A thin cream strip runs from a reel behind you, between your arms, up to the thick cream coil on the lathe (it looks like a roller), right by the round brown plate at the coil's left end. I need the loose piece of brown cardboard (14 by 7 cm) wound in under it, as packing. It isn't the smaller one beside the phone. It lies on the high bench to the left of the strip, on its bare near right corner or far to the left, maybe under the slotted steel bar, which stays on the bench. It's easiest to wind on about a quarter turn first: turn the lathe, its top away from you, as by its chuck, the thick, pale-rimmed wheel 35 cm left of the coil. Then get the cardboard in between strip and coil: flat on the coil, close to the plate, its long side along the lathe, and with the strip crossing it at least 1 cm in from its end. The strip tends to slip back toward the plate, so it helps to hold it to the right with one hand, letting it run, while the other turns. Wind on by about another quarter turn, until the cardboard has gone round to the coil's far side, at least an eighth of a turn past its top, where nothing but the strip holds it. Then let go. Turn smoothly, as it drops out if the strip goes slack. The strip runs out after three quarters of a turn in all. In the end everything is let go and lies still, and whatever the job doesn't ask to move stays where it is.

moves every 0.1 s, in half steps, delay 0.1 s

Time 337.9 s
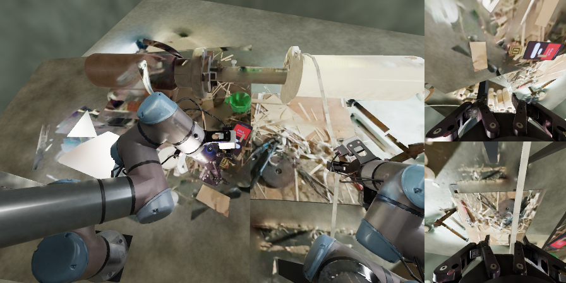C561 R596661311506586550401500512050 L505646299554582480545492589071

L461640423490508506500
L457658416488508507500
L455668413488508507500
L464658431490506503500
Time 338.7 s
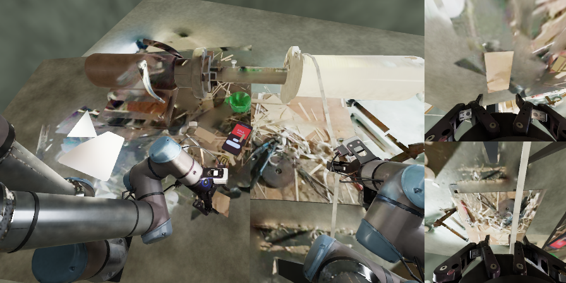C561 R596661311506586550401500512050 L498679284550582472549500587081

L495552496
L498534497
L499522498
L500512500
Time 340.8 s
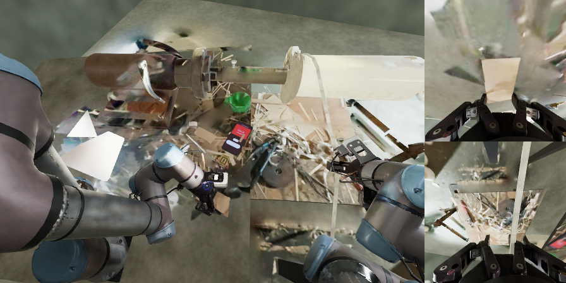C561 R596661311506586550401500512050 L498686284550582471550501587065

L496498500500500500485
L496498500500500500485
hold
hold
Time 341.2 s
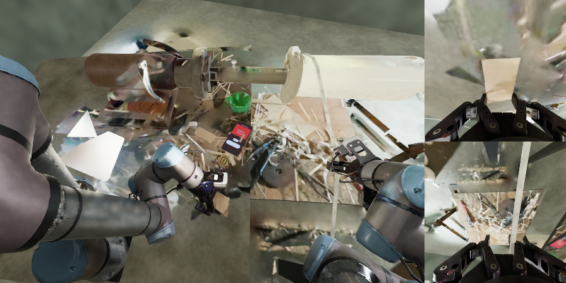C561 R596661311506586550401500512050 L497686284550582471550501587065

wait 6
L501486502
L501470502
L501434502
L502400503
L515362529502496499490
L525332555505494497490
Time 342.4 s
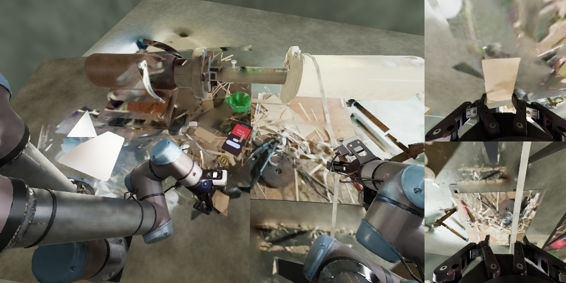C561 R596661311506586550401500512050 L497679284550582471550501587065

L540316590510490497490
L551308618511486496490
L560304636515484494490
L566304647517480493490
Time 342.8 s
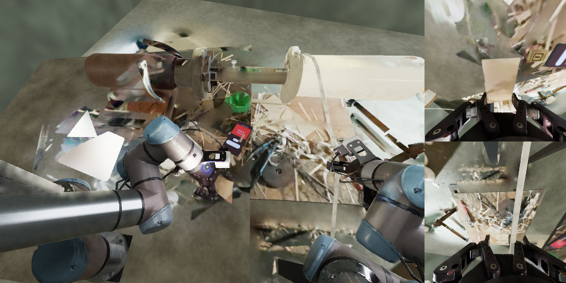C561 R596661311506586550401500512050 L502658293552582475546498589065

L573302650521476492490
L578302651524474493490
L589306650525470492490
L599312651527470491490
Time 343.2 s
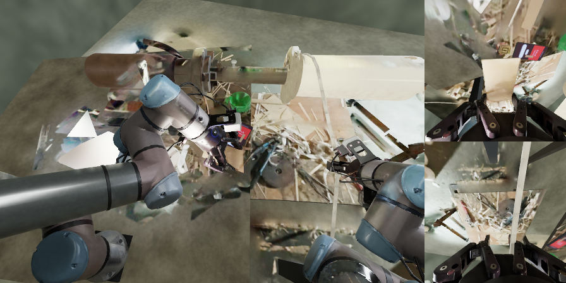C561 R596661311506586550401500512050 L511635311556582487538489592065

L620334652525470492490
L641356651525472492490
L667392648522476494490
L688422644519480496490
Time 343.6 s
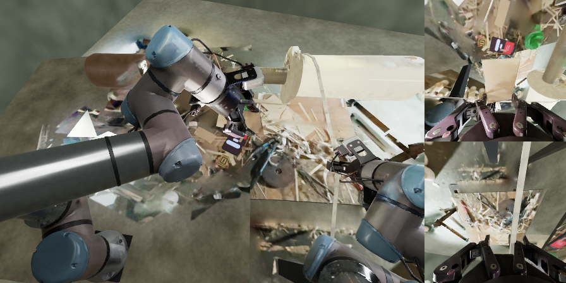C561 R596661311506586550401500512050 L525614329560580503526478594065

L704448637515484498490
L714466634512486497490
L725482618511488498490
L733492603509490499490
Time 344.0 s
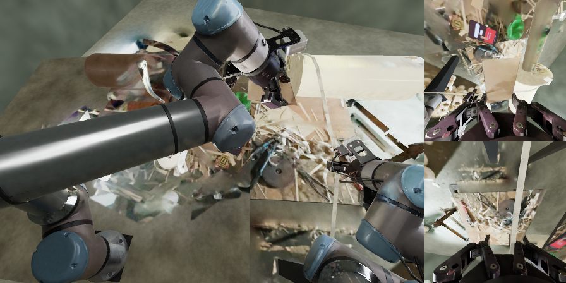C561 R596661311506586550401500512050 L548606346560579513518471594064

L743504577507492500490
L748514553506492499490
L751526523504496500490
L752534502
